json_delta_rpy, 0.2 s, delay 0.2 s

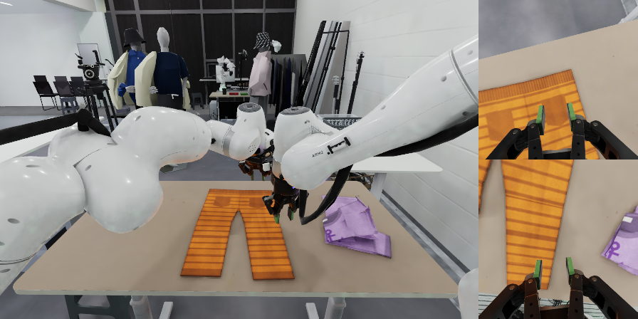R 437 -158 107, 14 -1 -99, 27 -96 5, 37. L 689 -93 113, 40 -13 -91, -21 -98 4, 36. Camera -158 -32 563, 92 2 -40, 1 -100 -1

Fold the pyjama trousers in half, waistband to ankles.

{"right": {"position": {"x": -35.9, "y": -1.9, "z": -11.6}, "rotation": {"roll": 0.3, "pitch": -0.1, "yaw": -3.2}, "grip": 0.44}, "left": {"position": {"x": -7.7, "y": -20.7, "z": -10.8}, "rotation": {"roll": -1.7, "pitch": 0.0, "yaw": 3.3}}}
